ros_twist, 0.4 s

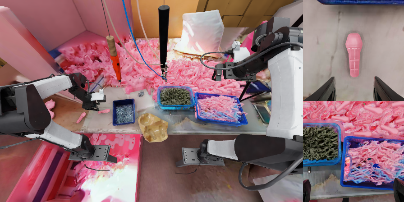R 280 -361 326, 49 -2 -87, -2 -100 1, 98. L 264 326 79, 3 -20 -98, -97 -24 2, 47. Camera -85 -48 663, 56 3 -82, 3 -100 -2

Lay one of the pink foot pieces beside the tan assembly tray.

right_twist: {linear: {x: 0.000, y: 0.000, z: 0.000}, angular: {x: 0.00, y: 0.00, z: 0.00}}
right_gripper: {position: 0.098}
left_twist: {linear: {x: -0.011, y: -0.002, z: -0.093}, angular: {x: 0.00, y: 0.00, z: -0.01}}
left_gripper: {position: 0.046}
